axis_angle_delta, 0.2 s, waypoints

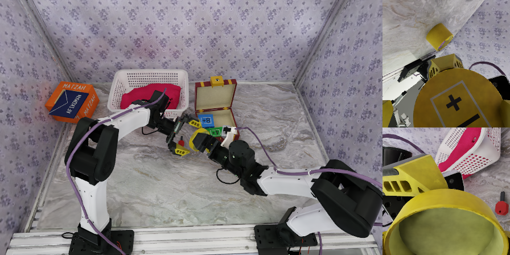R 295 -28 168, 72 65 -21, 18 -48 -86, 84. L 308 -4 156, -28 -89 -36, 58 -46 68, 93. Camera -122 35 848, 57 -4 -82, -4 -100 2

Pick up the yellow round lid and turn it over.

right position: -0.1 -0.3 -1.5; rotation: -0.74 0.66 -0.12 3.5; gripper: 7.4
left position: -1.3 0.4 2.1; rotation: -0.82 0.51 -0.25 4.2; gripper: 9.3
